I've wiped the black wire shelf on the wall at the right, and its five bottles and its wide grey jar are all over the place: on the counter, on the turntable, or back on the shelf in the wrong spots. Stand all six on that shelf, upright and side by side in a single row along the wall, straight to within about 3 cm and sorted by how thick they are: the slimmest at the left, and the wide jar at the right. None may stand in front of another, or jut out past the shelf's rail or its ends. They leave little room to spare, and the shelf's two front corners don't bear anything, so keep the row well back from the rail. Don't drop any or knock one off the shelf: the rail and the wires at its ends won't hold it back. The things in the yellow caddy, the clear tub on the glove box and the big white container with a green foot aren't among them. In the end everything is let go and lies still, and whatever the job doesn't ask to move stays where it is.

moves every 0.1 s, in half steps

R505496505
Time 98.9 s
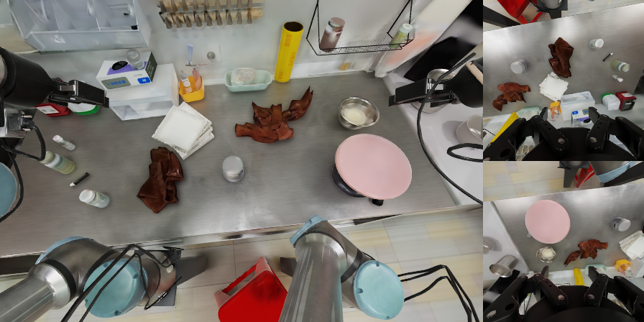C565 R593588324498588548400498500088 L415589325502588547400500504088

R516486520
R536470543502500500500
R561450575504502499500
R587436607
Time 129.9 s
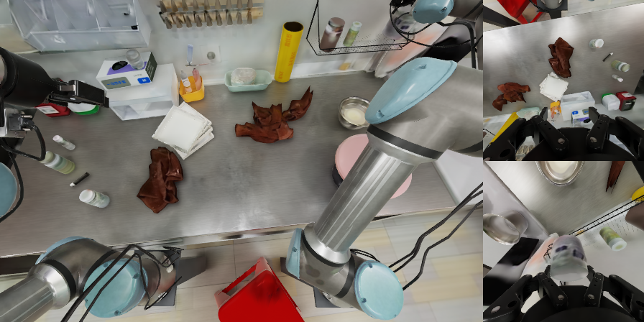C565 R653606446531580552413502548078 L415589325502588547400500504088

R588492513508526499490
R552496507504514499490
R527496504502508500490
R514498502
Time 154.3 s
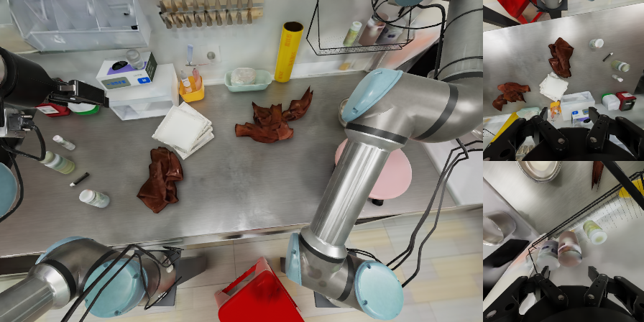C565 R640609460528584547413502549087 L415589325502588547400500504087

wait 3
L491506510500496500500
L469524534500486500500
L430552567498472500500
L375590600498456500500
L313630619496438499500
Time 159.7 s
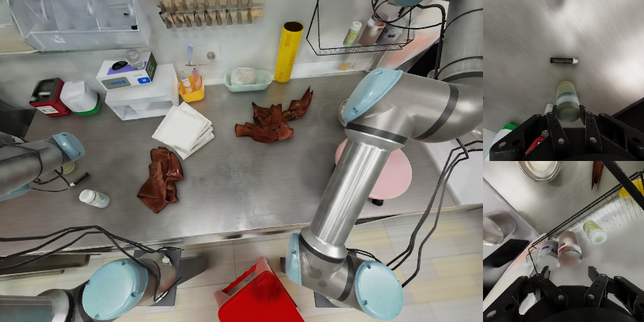C565 R640609460528584547413502549087 L317669329468591527435500424050

L500500500500500500460
L500500500500500500460
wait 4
L500488500
L500476500
L500476500
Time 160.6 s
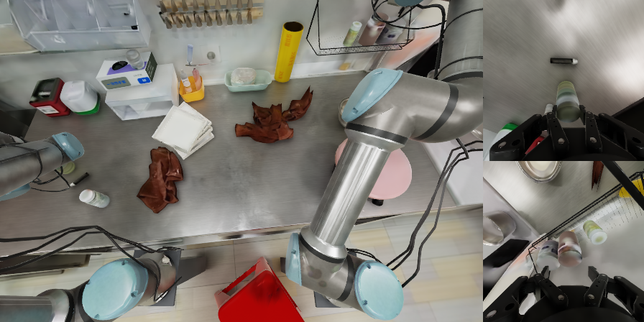C565 R640609460528584547413502549087 L317668329468591527435500424050

L500466502
L498460502
L500454502
L498450502
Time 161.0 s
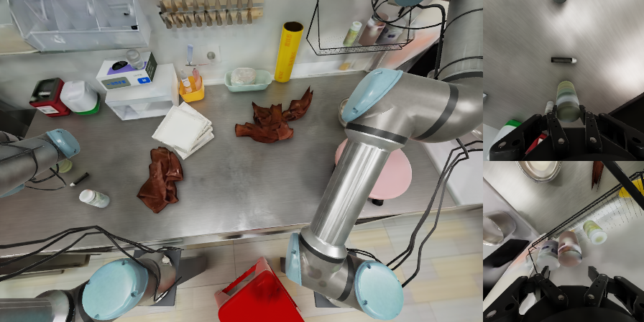C565 R640609460528584547413502549087 L317664329468591527435500424050

L500448502
L500446502
L500446500
L500446500
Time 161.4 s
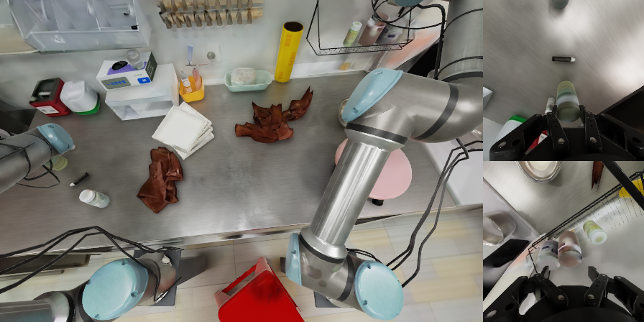C565 R640609460528584547413502549087 L317658329468591527435500424050

L500446500
L500446502
L500446502
L500446502
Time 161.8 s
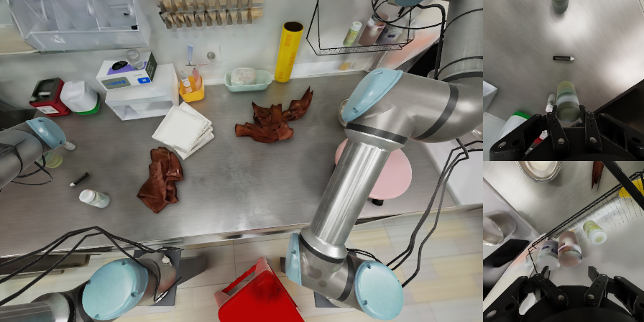C565 R640609460528584547413502549087 L317652329468591527435500424050

L500446502
L500446500
L500454500
L500454500
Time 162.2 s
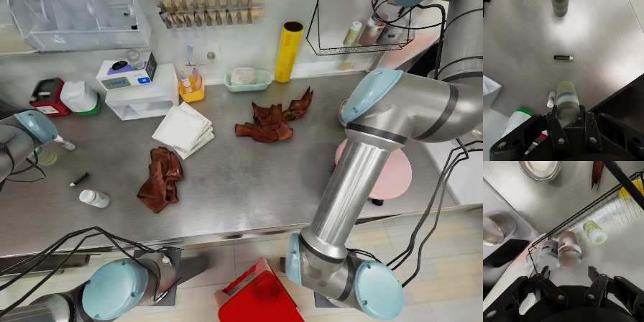C565 R640609460528584547413502549087 L317647329468591527435500424050

L500454500
L500450502
L500448502
L500452502
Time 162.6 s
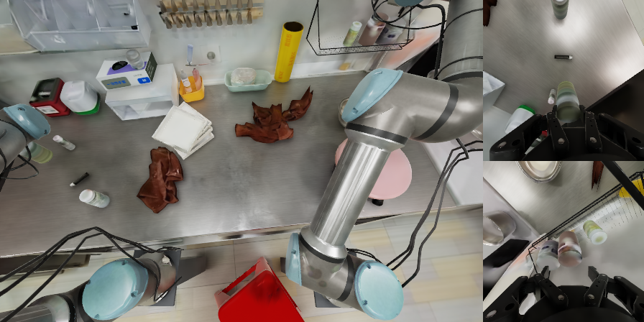C565 R640609460528584547413502549087 L317641329468591527435500424050

L500462500
L500474500
L500484500
L500490500
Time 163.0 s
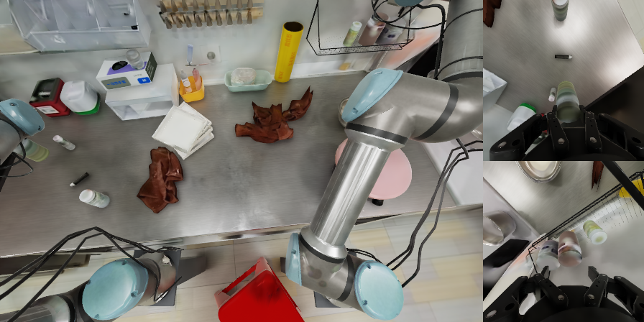C565 R640609460528584547413502549087 L317638329468591527435500424050

L500492500
L500494500
hold
hold
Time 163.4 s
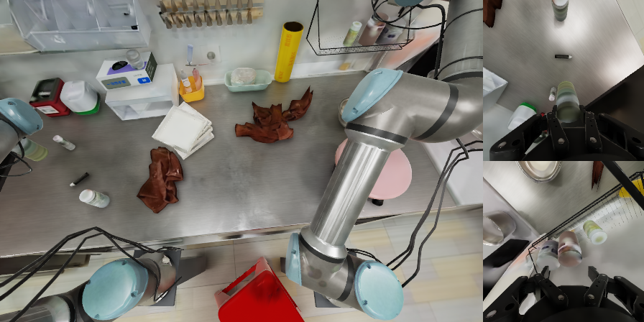C565 R640609460528584547413502549087 L317637329468591527435500424050

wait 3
L507502507
L528502524500508500490
L561502548500516500490
L602504576500528500490
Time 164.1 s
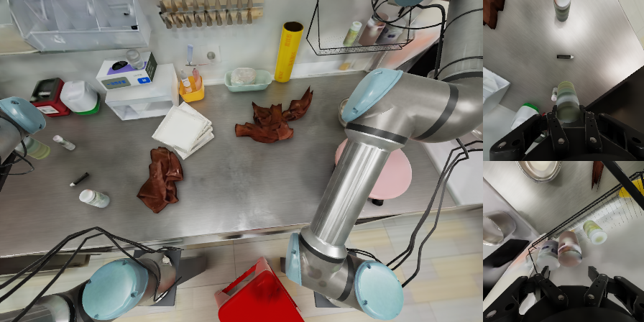C565 R640609460528584547413502549087 L320637332469591528433500426050

L649504602500540500490
L697504623500552500490
L744506633500564500490
L700504604500552500490
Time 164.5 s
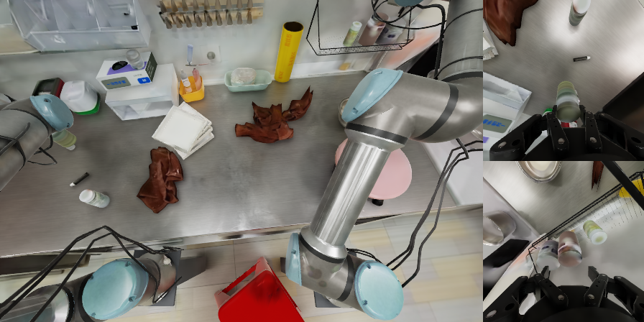C565 R640609460528584547413502549087 L341638346475591534420500441050

L732506600500560500490
L767506590500566500490
L719506568500554500490
L760506561500564500490
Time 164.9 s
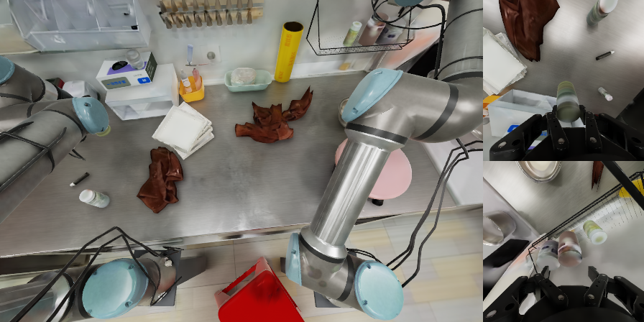C565 R640609460528584547413502549087 L369638357484591539407500462050

L794508547500572500490
L741508532500558500490
L779510515500568500490
L704508504500550500490
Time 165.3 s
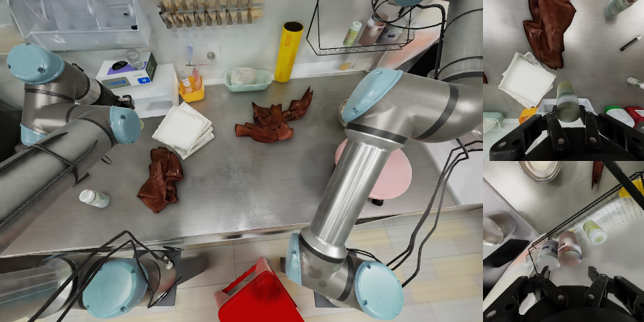C565 R640609460528584547413502549087 L401639362495591541401500488050

L745508487500560500490
L778510465500570500490
L729508465500558500490
L756510442500568500490
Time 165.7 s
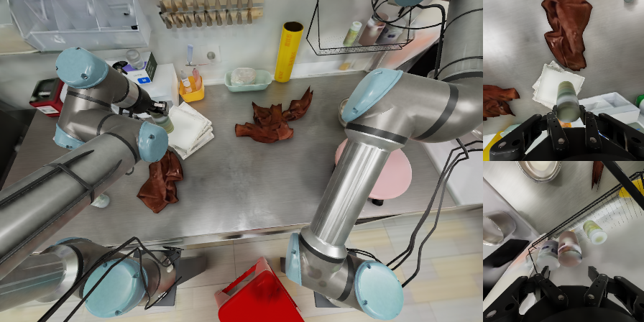C565 R640609460528584547413502549087 L431640360506591541401500514050

L766512416500572500490
L711510427500558500490
L721512405500564500490
L718514388500566500490
